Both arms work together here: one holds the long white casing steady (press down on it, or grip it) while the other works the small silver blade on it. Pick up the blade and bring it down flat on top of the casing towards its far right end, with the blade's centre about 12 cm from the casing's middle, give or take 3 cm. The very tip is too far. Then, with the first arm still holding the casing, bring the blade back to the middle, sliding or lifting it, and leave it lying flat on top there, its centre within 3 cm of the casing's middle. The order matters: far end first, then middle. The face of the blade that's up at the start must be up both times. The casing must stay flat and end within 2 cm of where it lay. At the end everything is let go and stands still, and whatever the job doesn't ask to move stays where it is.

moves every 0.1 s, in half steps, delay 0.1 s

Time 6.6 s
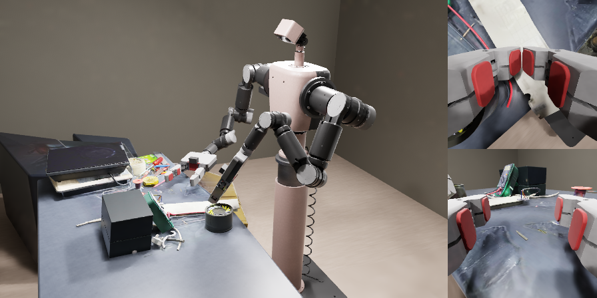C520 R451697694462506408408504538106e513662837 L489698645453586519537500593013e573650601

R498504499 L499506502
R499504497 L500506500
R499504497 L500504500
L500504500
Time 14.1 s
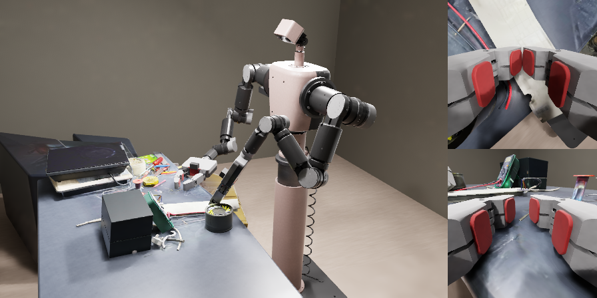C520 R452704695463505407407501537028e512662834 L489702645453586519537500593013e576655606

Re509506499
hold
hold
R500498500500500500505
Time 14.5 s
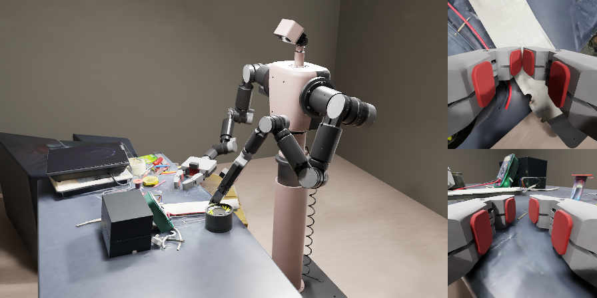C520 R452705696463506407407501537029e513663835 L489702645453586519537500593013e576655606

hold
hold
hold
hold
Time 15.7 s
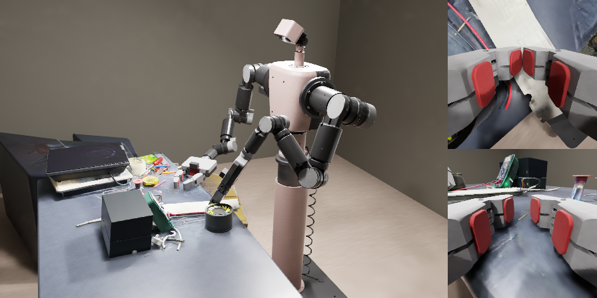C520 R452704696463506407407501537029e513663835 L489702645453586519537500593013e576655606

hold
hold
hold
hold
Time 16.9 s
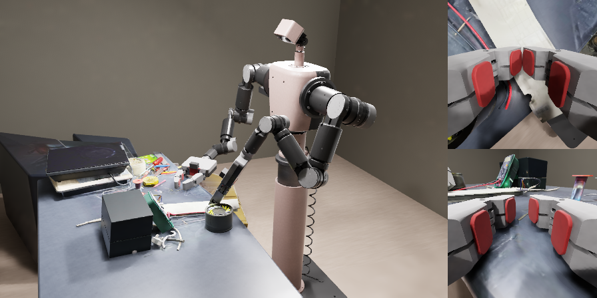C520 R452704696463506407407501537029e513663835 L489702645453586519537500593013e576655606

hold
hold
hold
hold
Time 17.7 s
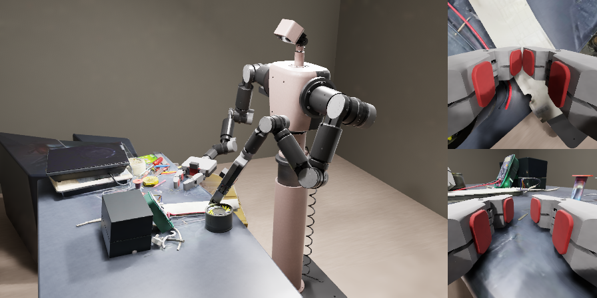C520 R452704696463506407407501537030e513663835 L489702645453586519537500593013e576655606

hold
R500500500500500500506
hold
hold
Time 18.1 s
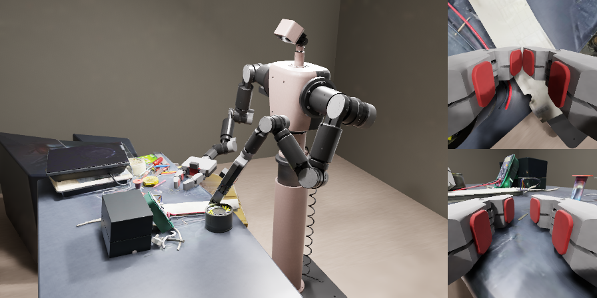C520 R452704696463506407407501537028e514663835 L489702645453586519537500593013e576655606

R500500500500502500505
hold
hold
hold
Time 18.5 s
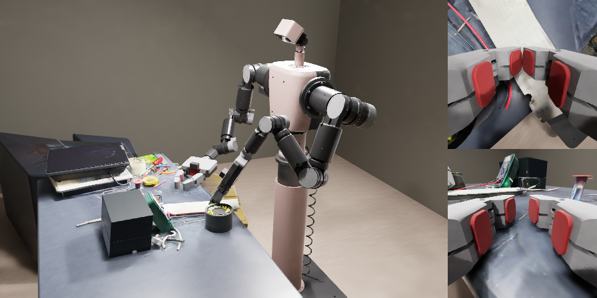C520 R452704696462506408407501538031e514663835 L489702645453586519537500593013e576655606

hold
hold
hold
hold
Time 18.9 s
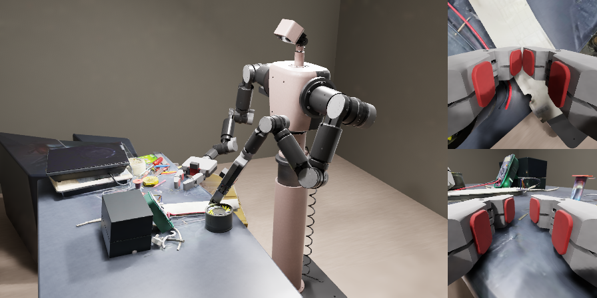C520 R452704696462506408407501538031e514663835 L489702645453586519537500593013e576655606

hold
hold
R500500500500500500505
hold
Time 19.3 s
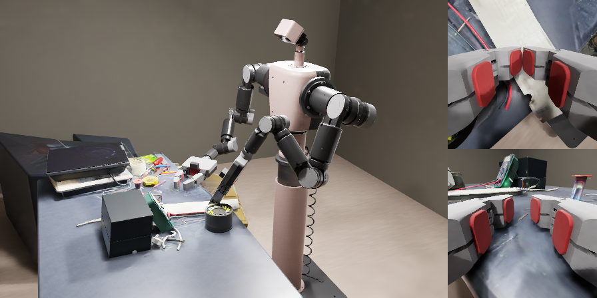C520 R452704696462506408408501538032e514663835 L489702645453586519537500593013e576655606

hold
hold
hold
hold
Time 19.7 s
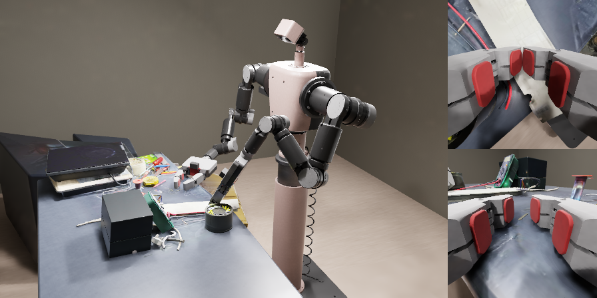C520 R452704696462506408408501538029e514663835 L489702645453586519537500593013e576655606

hold
hold
hold
hold
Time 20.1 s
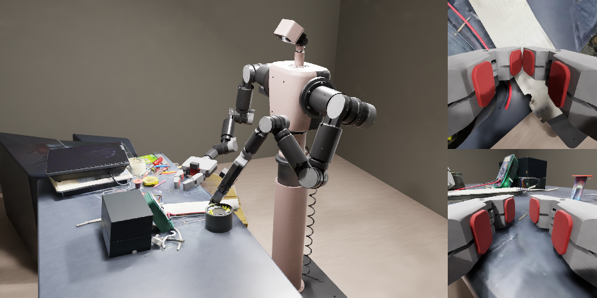C520 R452704696462506408408501538027e514663835 L489702645453586519537500593013e576655606

R500500500500500500505
hold
hold
R500502500500500500506
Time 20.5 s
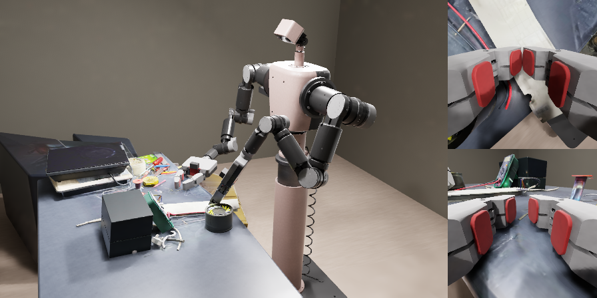C520 R452704696462506408408501538028e514663835 L489702645453586519537500593013e576655606

hold
hold
hold
hold
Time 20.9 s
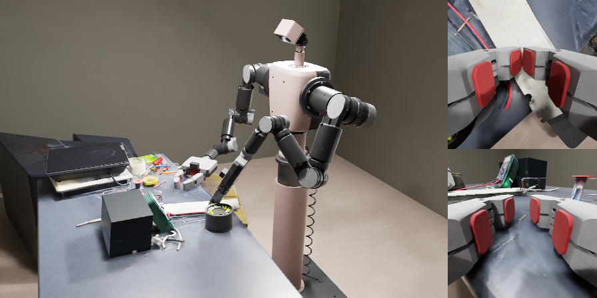C520 R452704696462506408408501538032e514663835 L489702645453586519537500593013e576655606

hold
hold
R500500500500498500505
hold
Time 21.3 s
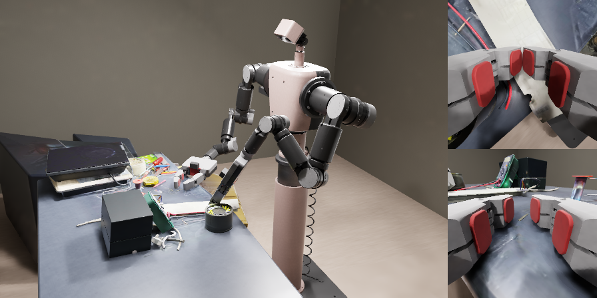C520 R452704695462505407407502538032e514663835 L489702645453586519537500593013e576655606

hold
hold
hold
hold
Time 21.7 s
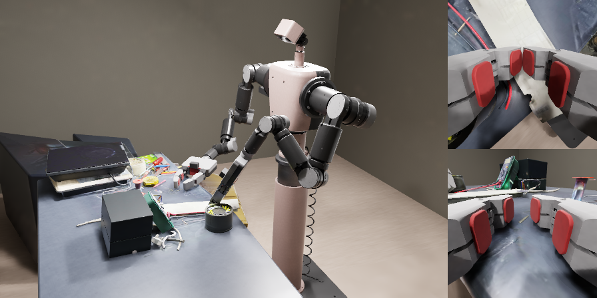C520 R452704695463505407407502538031e514663835 L489702645453586519537500593013e576655606

hold
R500500500500500500505
hold
hold
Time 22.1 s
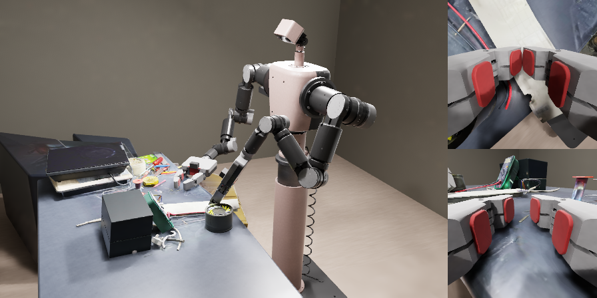C520 R452704695463505407407502538029e514663835 L489702645453586518537500593013e576655606

hold
hold
hold
hold
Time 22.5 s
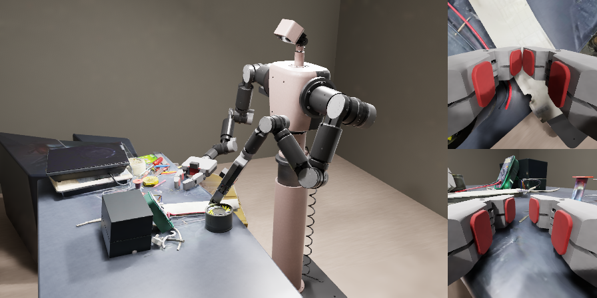C520 R452704695463505407407502538027e514663835 L489702645453586518537500593013e576655606

R500500500500500500505
hold
hold
hold
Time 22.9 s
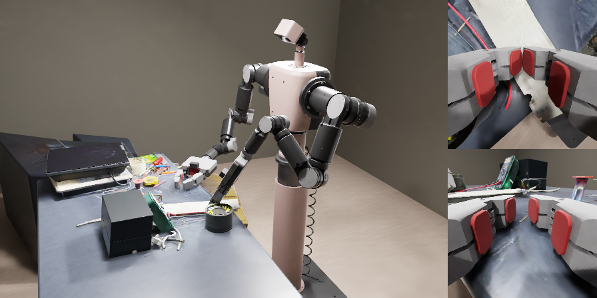C520 R452704695463505407407502538028e514663835 L489702645453586518537500593013e576655606

hold
hold
hold
hold
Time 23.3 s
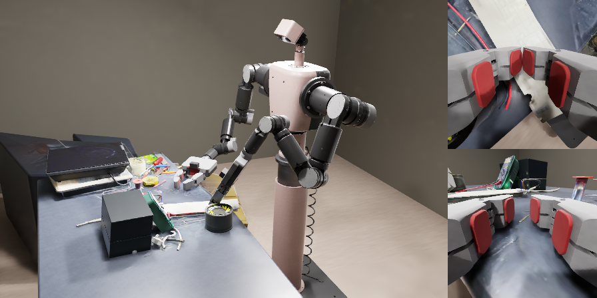C520 R452704695463505407407502538031e514663835 L489702645453586518537500593013e576655606

hold
hold
R500500500500500500505
hold
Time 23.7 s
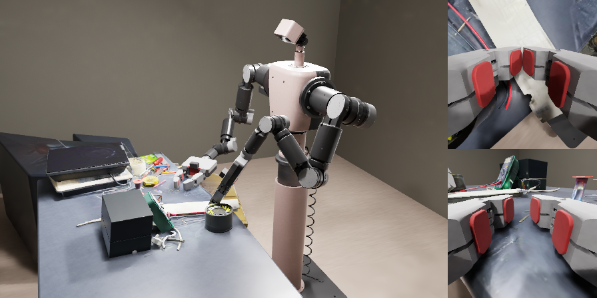C520 R452704695463505407407502538032e514663835 L489702645453586518537500593013e576655606

hold
hold
hold
hold
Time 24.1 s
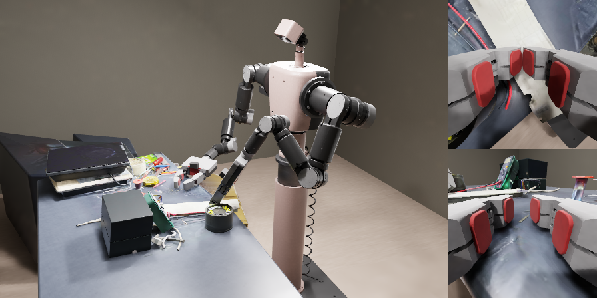C520 R452704695463505407407502538028e514663835 L489702645453586518537500593013e576655606

hold
R500500500500500500505
hold
R496496499500506500500
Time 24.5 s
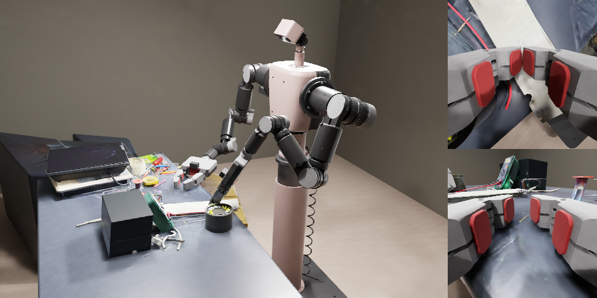C520 R452704695463505407407502538028e515663834 L489702645453586518537500593013e576655606

R495492496500510500500
R496492492498516499500
R494498494498518499500
R495502496497514497500
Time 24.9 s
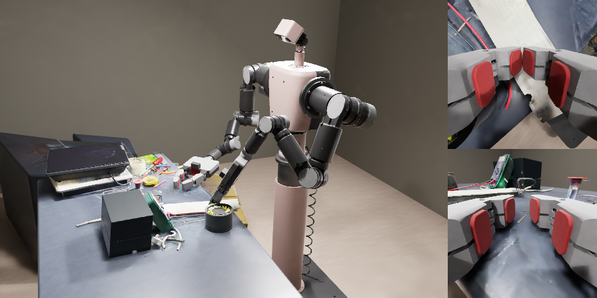C520 R451704695455506411411500545027e522667833 L489702645453586518537500593013e576655606

R497506497498510499505
R499508497
R501510498
R500510500
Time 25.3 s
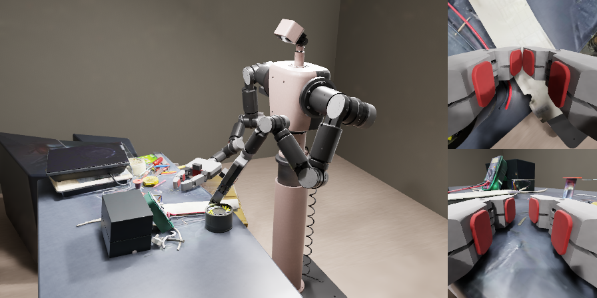C520 R450704694449504414414502551028e529670829 L489702645453586518537500593013e576655606

R500510500
R500508500
R500508500
R500504500500500500505
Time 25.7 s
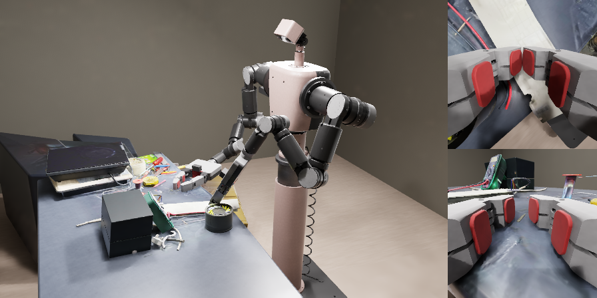C520 R450705694449504414414502551028e527669828 L489702645453586518537500593013e576655606

hold
hold
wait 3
R500502500502498501493
R500502500503498499493
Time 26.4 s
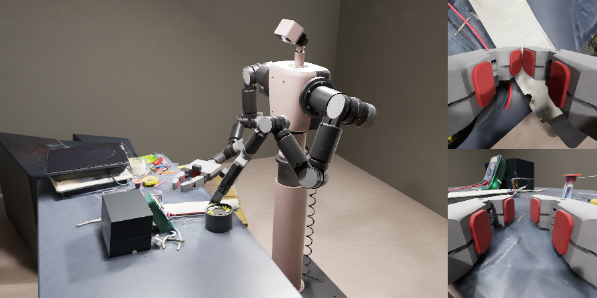C520 R450705694449504414414502551025e527669828 L489702645453586518537500593013e576655606

R499500502501500498491
R500500500500500500490
hold
hold
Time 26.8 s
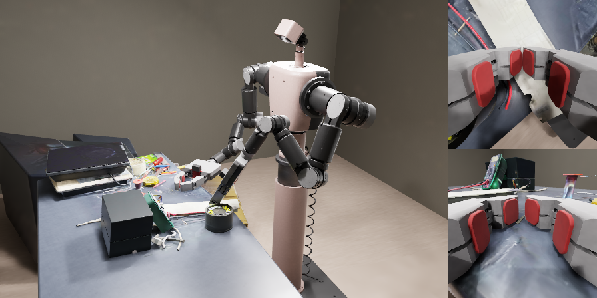C520 R450705694450504414414502550011e527669828 L489702645453586518537500593013e576655606

hold
hold
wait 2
R500498500
R500494500
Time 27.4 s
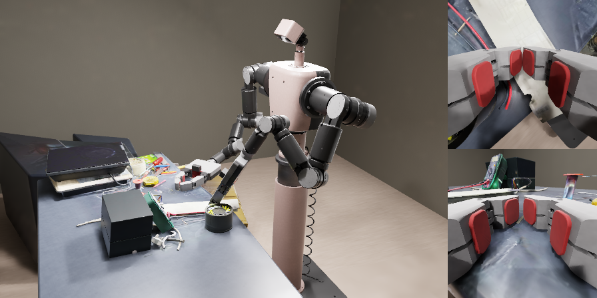C520 R450705694450504414413502550012e527669829 L489702645453586518537500593013e576655606

R500486500
R500482500
R499484502
R500486500
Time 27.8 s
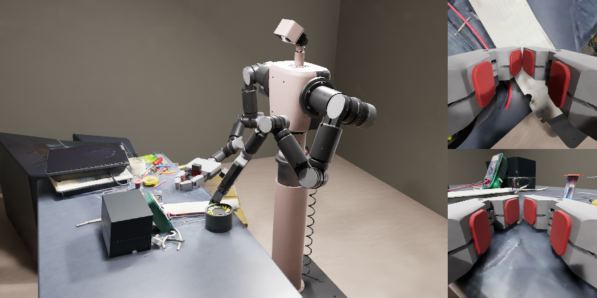C520 R450704694450506413413502550012e529670829 L489702645453586518537500593013e576655606

R500492500
hold
hold
hold
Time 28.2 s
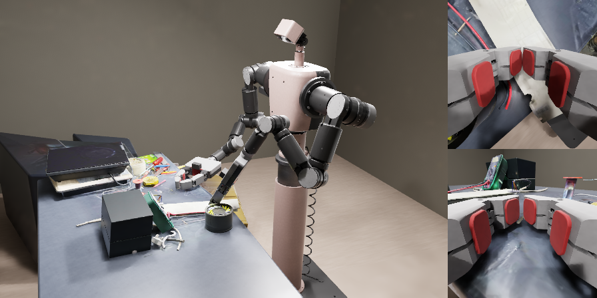C520 R450703694450506414413502550012e530670830 L489702645453586518537500593013e576655606

R501498498
R501498496
R502500490
R500498483
R501496475
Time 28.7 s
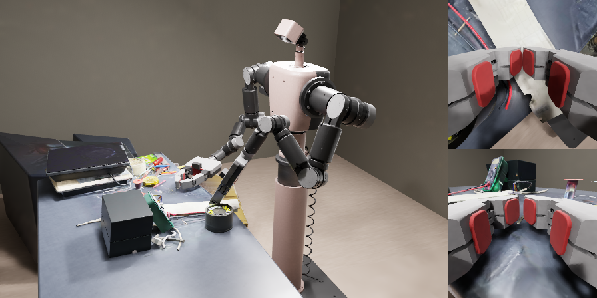C520 R451702693450505413413502550012e530670828 L489702645453586518537500593013e576655606

R501494468
R503492463
R502490460500498500500
R503488456e491500467
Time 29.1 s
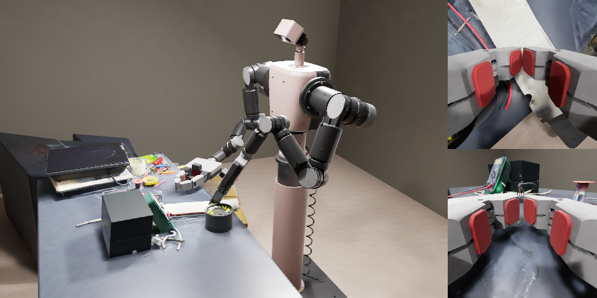C520 R451701685450505413413502550012e531671822 L489702645453586518537500593013e576655606

R502486454
R502486454498498499500
R501486456
R504488455
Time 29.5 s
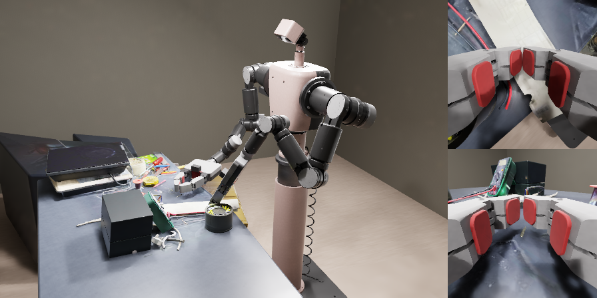C520 R451698675452505413413502549012e530670814 L489702645453586518537500593013e576655606

R503488456
R502488454500498500500
R501490456
R504492455
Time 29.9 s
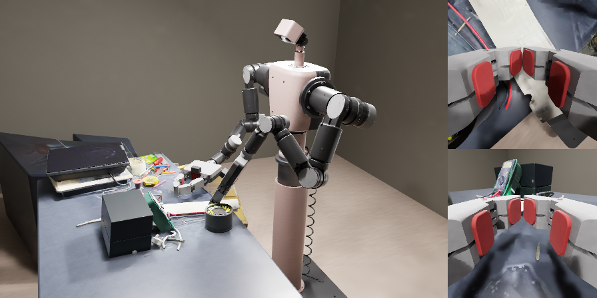C520 R452697667452505412412502548012e529669806 L489702645453586518537500593013e576655606

R503494456498498499500
R503496456e468482465
R503498456
R503496456500498500500
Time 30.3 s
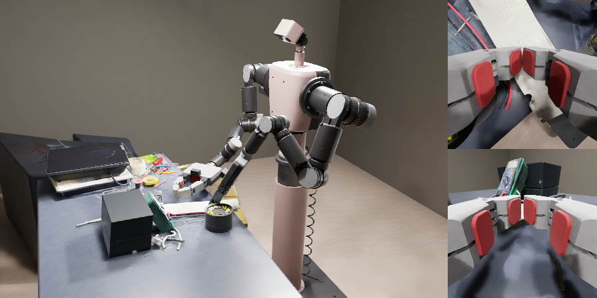C520 R452697657453505412412503547012e525666798 L489702645453586518537500593013e576655606

R504496459
R503498467
R502498471
R502498477500498500500
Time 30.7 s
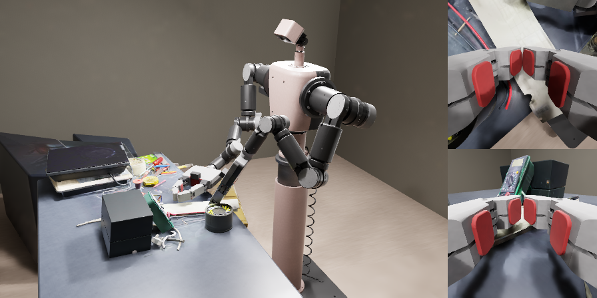C520 R453697650453505412412503547012e521662791 L489702645453586518537500593013e576655606

R502496482
R502498490
R502498494
hold
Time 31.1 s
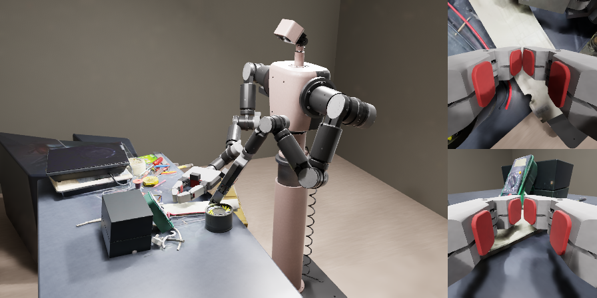C520 R453697647454505411411503546012e520659787 L489702645453586518537500593013e576655606

hold
hold
hold
R499498508500500500540
R499496521500500500540
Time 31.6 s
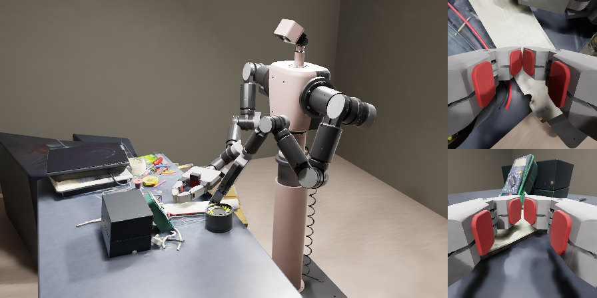C520 R453696647454505411411503546026e520660788 L489702645453586518537500593013e576655606

R496490545499500502540
R495496566500500500540
R495500577500502500537
R494500581500502500519
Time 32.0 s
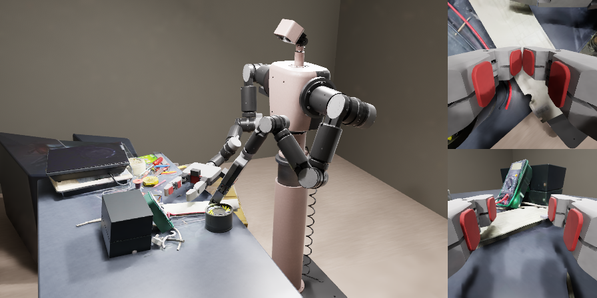C520 R453695657454505411411502546094e524666799 L489702645453586518537500593013e576655606

R495506579500502500505
R495506579
R497512567
R496512558
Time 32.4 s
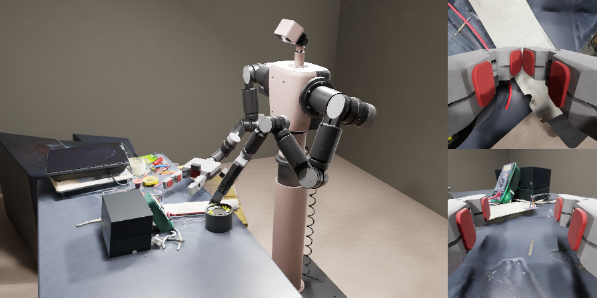C520 R452696673453505412412502547106e529670813 L489702645453586518537500593013e576655606

R497512537
R498510523
R501506509
hold
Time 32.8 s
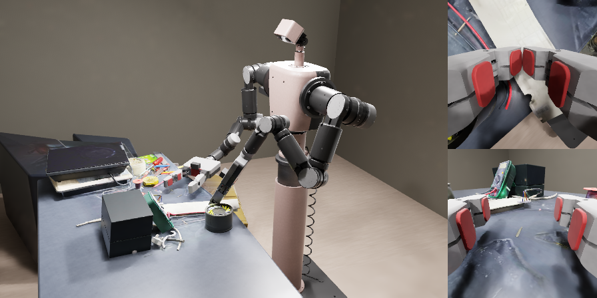C520 R451698681453505412412502547106e527670821 L489702645453586518537500593013e576655606

hold
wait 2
R501504498500506500460
R501510496500512500460
R504514495499516497463
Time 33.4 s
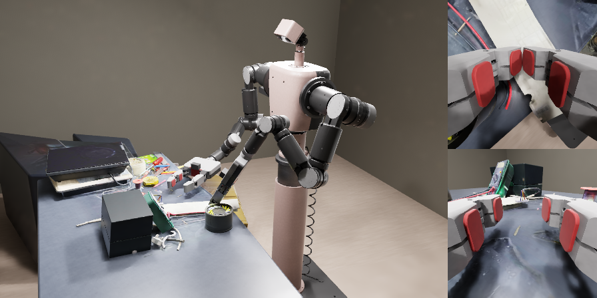C520 R451698681450505413413502550064e530670819 L489702645453586518537500593013e576655606

R506518494499516497469
R504518495501512498508
R503518497501508498500
R501518498
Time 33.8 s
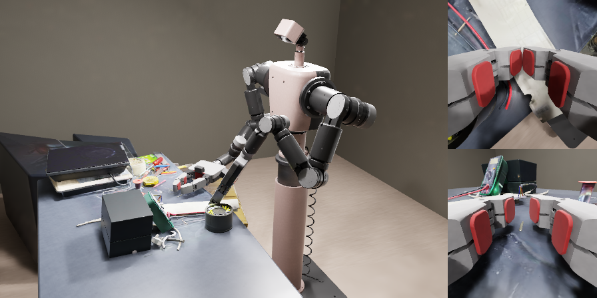C520 R452701680442505419419503558028e539672812 L489702645453586518537500593013e576655606

R503518499
R503514499
R501512498
R500510500
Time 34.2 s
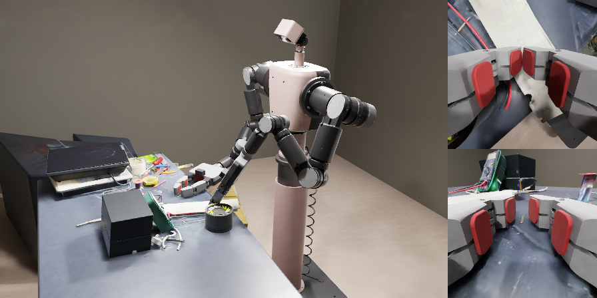C520 R452705680441505419419504559029e537672811 L489702645453586518537500593013e576655606

R500510500
R500506500
hold
hold
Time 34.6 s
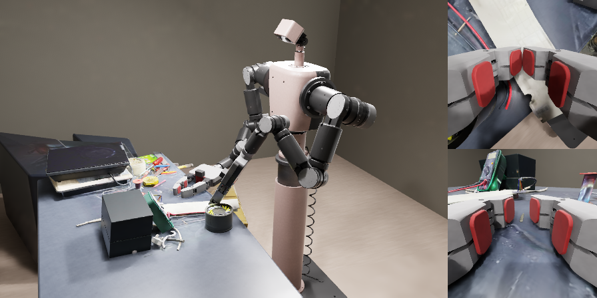C520 R452705679441505419419503559029e536671811 L489702645453586518537500593013e576655606

hold
hold
hold
R500502500
R500504500499502502500
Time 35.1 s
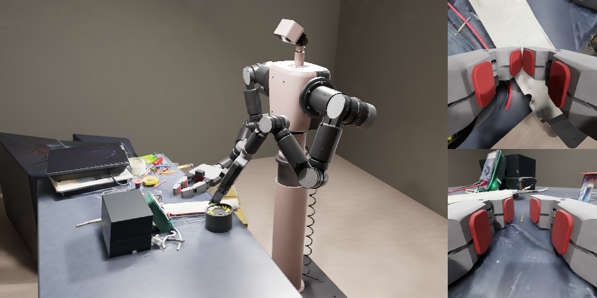C520 R452705679441505419419503559030e536671811 L489702645453586518537500593013e576655606

R500504500499502502492
R503502499502500501492
R500500500502500501492
R499500502500500500491
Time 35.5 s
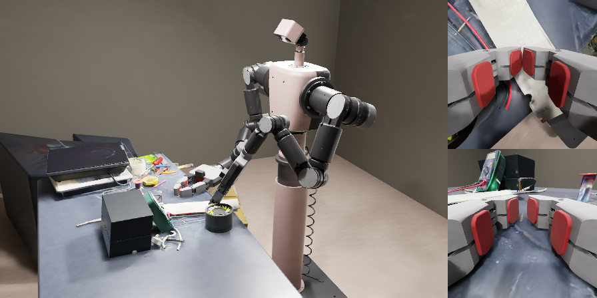C520 R451705679440504420420502560017e536671810 L489702645453586518537500593013e576655606

hold
R500502500
hold
hold
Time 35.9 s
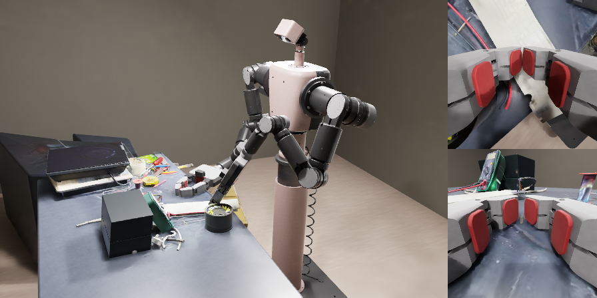C520 R451705679441504420420503560012e536671810 L489702645453586518537500593013e576655606

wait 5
R502500501
hold
hold
hold
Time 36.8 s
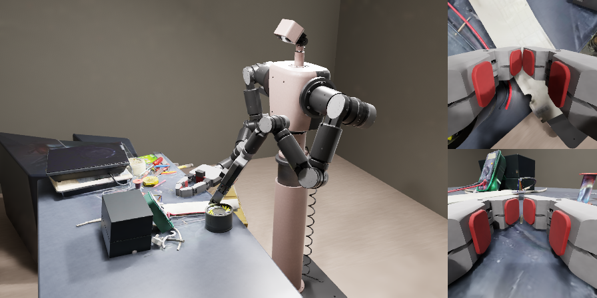C520 R452705679441504420420503560012e536671810 L489702645453586518537500593013e576655606

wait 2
R500498500500498500500
R500496500
R500490500
R500484500
R500482500
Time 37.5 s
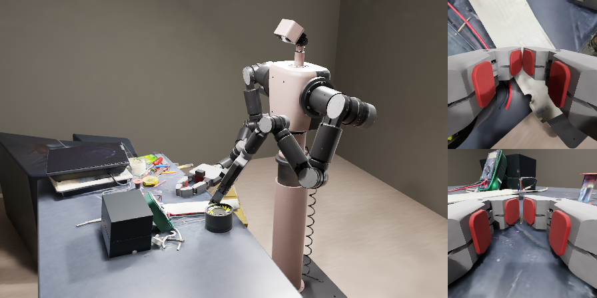C520 R452705680442505419419502559012e537672811 L489702645453586518537500593013e576655606

R500486500
R498488499
R497490501
R500496500
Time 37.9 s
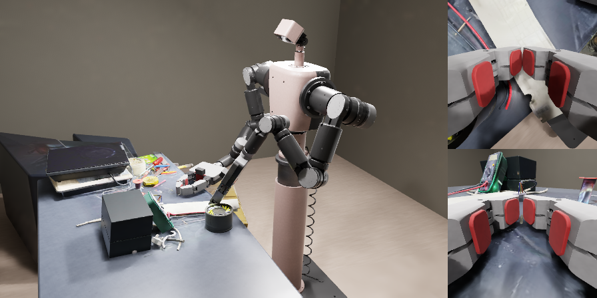C520 R452703680442506419419502559012e539672812 L489702645453586518537500593013e576655606

hold
hold
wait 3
R500498494
R502498490500498500500
